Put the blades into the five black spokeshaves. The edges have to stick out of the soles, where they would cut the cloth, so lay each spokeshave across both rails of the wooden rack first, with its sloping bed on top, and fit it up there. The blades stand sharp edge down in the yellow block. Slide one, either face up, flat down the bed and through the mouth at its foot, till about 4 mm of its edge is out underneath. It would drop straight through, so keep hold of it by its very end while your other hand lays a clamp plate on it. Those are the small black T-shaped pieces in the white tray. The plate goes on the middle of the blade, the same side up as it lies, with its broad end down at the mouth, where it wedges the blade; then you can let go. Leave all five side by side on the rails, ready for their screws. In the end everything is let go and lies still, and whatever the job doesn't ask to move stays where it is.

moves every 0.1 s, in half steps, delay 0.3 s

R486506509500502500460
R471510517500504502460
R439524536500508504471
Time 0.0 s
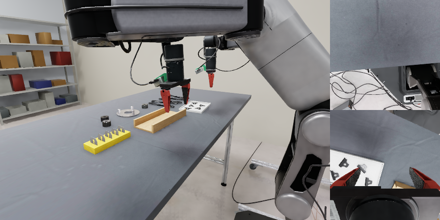C518 R567543508505600496480497402098 L511544398509600501564493577098

R418534547500512504490
R402540556498514504500
R396542556498514504500
R392544560498516506500
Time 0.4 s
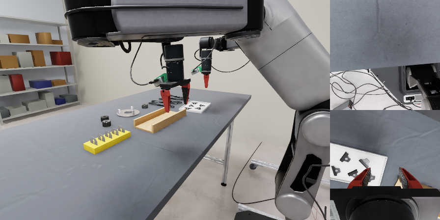C518 R561545512503600497478497402057 L511544398509600501564493577098

R390544558498512506500
R392544558500514506500
R390544556500514506500
R390544556500512506500
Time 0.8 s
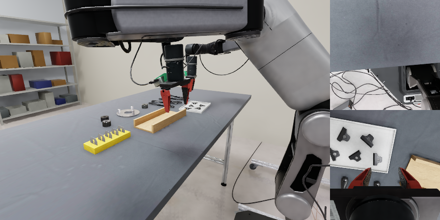C518 R539554526499600496468496405055 L511544398509600501564493577098

R390544556500512506500
R392544554500512506500
R392544552500514506500
R409546539500512504500
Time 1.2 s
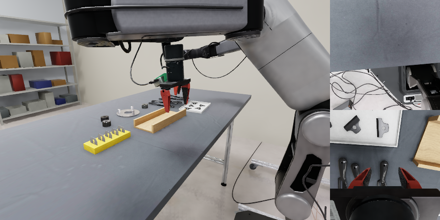C518 R518563540495600497460495408055 L511544398509600501564493577098

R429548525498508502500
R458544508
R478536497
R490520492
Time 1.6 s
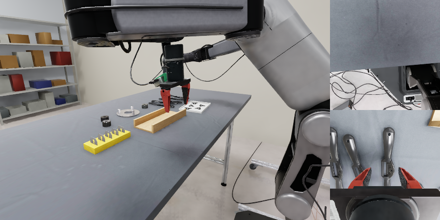C518 R500572551492600498453495412055 L511544398509600501564493577098

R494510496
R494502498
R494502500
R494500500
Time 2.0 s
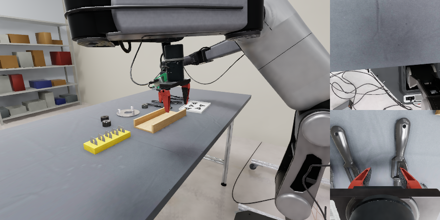C518 R496578551492600497453494412055 L511544398509600501564493577098

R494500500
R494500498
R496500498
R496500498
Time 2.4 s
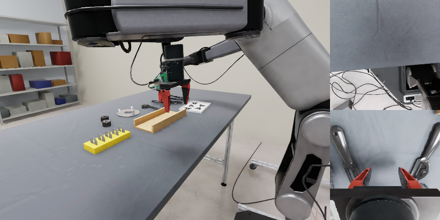C518 R496578551492600497452494412055 L511544398509600501564493577098

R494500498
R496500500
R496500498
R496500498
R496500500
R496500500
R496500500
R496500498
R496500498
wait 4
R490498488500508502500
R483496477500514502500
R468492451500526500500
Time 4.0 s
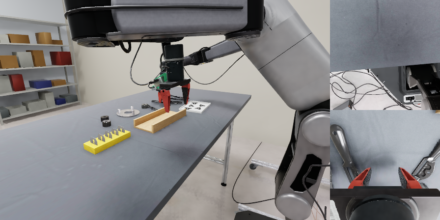C518 R496578551492600497453494412055 L511544398509600501564493577098

R457488434500540500500
R451486422500540500500
R449486422500538500500
R460492441502528500500
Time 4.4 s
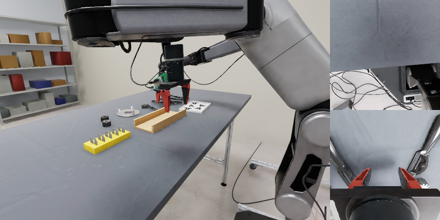C518 R493578548491600499440493420055 L511544398509600501564493577098

R470498459502516502500
R487504484500508500500
R498506502
R500504506
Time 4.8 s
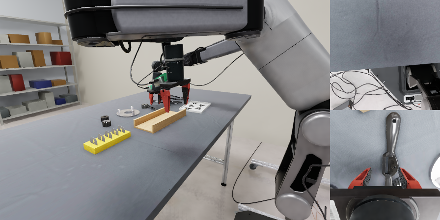C518 R483577532491600501420493441055 L511544398509600501564493577098

R502502504
hold
hold
R502508500
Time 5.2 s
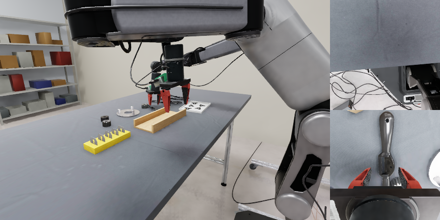C518 R482577532491600502418494443055 L511544398509600501564493577098

R502514500
R500528498
R498536500
R498536498
R498530498
R498518498
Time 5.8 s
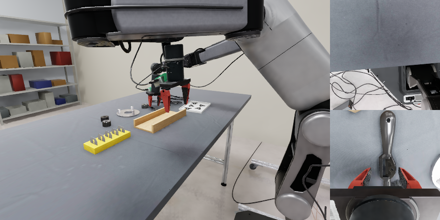C518 R483581532491600502418494443055 L511544398509600501564493577098

R498512500
R500510500
R502510498
R502510498
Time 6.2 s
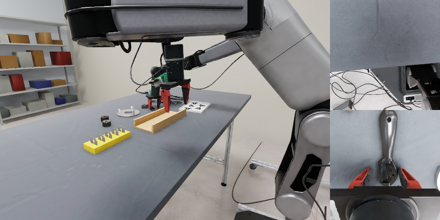C518 R482585532491600502418494443055 L511544398509600501564493577098

R502510498
R502510498
R502510498
R502510498
R502510498
R502512498500500500469
R502512498500500500469
R504512496500500500482
R506512496500500500489
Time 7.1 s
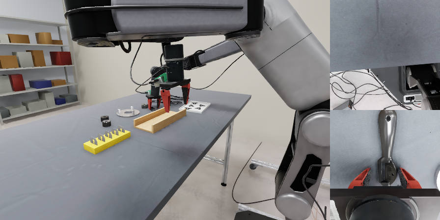C518 R482585532491600502418494443048 L511544398509600501564493577098

R506512496500500500489
R506512496498500500489
R506512496
R506512496
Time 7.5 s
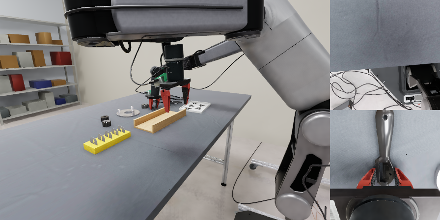C518 R481585532490600503418494443036 L511544398509600501564493577098

R506512496
R504512494
R504512496
R504512496
R506504496
R504496496
R504478496
R502460498
R498438494
R488416494502498502490
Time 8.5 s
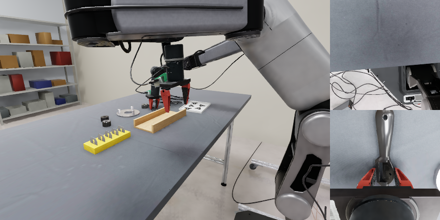C518 R482585532490599502418493443036 L511544398509600501564493577098

R489416470502494504490
R492426448502492504490
R499440416500486504490
R500446396500484504490
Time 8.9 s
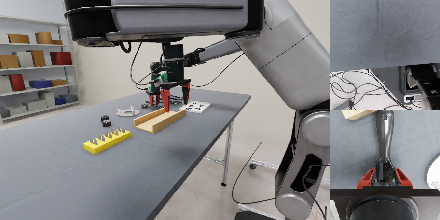C518 R483577528492600501419494442036 L511544398509600501564493577098

R499454378498480506490
R497460372498478506490
R499470372500478506490
R499478372500480506490
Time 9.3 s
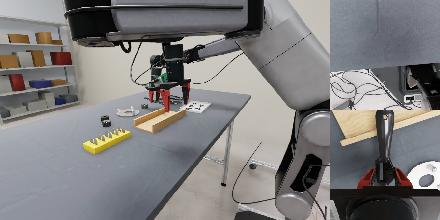C518 R484568511490600499423492436036 L511544398509600501564493577098

R501490370500480504490
R503502370500480504490
R504514386498482504490
R504522402498484502490
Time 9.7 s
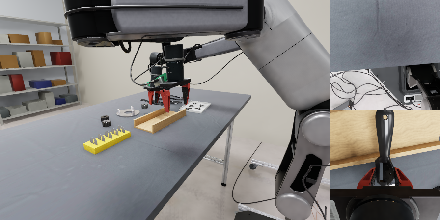C518 R485564486488599496432489428036 L511544398509600501564493577098

R502530436500490502490
R498534458502494502490
R497530482
R496526496
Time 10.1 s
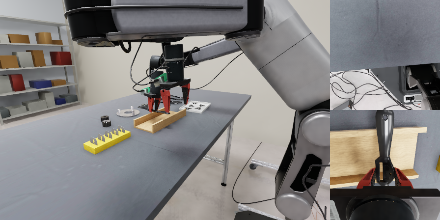C518 R486568467487599493440486421036 L511544398509600501564493577098

R494514504
R494508506
R492506508
R492504508
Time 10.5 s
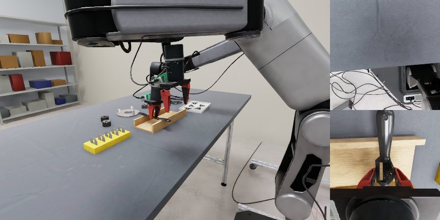C518 R486575461488599492442487420036 L511544398509600501564493577098

R492504508
R492506508
R492504508
R492504508
R492504508
R492504508
R494504508502502502514
R494502508502502502509
R498496504500502500505
R500488504
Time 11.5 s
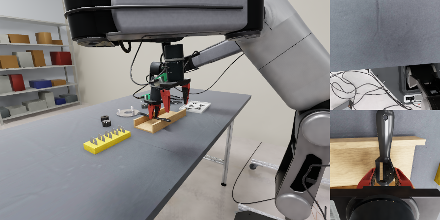C518 R486575461488599493443487419036 L511544398509600501564493577098

R502474506
R504460510
R503452538504498502507
R506456564504496500507
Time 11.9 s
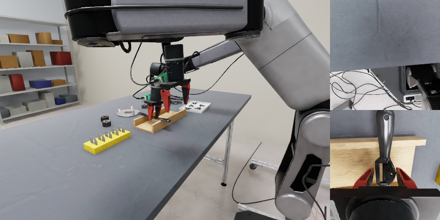C518 R487575460487599492442486420045 L511544398509600501564493577098

R510470606504494498500
R511482632504494498500
R514490648504496498500
R516492650504496498500
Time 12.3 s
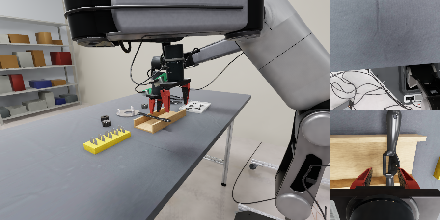C518 R488568467488599492445487417051 L511544398509600501564493577098

R516492650504496498500
R514492650504498496500
R514492652504498496500
R514494648504496498500
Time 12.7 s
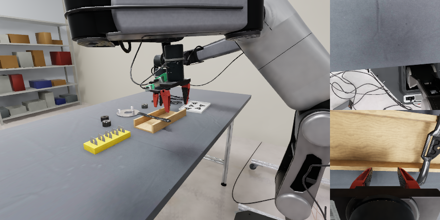C518 R492568492491599492452489413051 L511544398509600501564493577098

R516500648504498498500
R515502646504498496500
R515504644504496496500
R515504642504496498500
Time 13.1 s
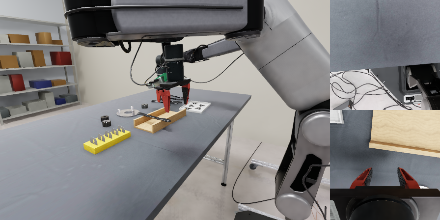C518 R494568516494600493457492410051 L511544398509600501564493577098

R515504640504498498500
R517504637504498496500
R512512610
R507520584502500498500
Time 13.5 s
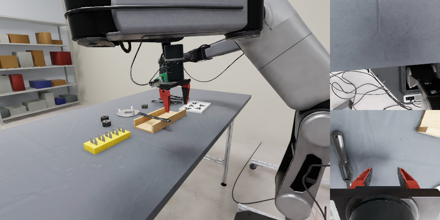C518 R498571547498600495464495407051 L511544398509600501564493577098

R497524538
R496528508
R496518496
R496508498
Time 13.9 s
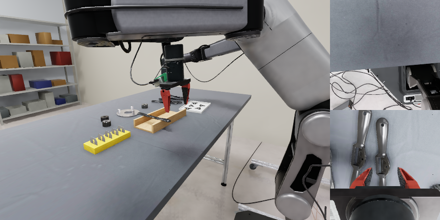C518 R501574568499600498466498406051 L511544398509600501564493577098

hold
R496496500
R498496500
R498496500
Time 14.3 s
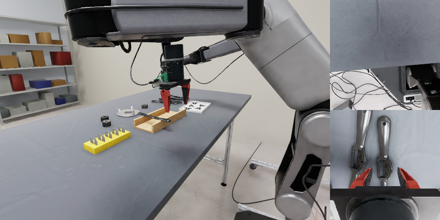C518 R501578569500600497466497406051 L511544398509600501564493577098

R498496500
R498496500
R498496500
R498496500
R498496500
hold
R500506504500496500500
R502512506500490500500
R502524510500488500500
R504538510500488500500
R504540502
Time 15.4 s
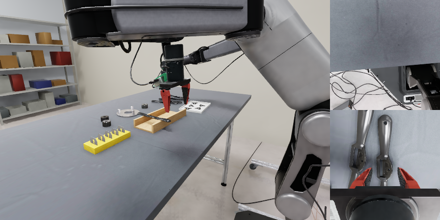C518 R501578569500600497468497405051 L511544398509600501564493577098

R502534498
R502522498
R502514500
R504508502500500500472
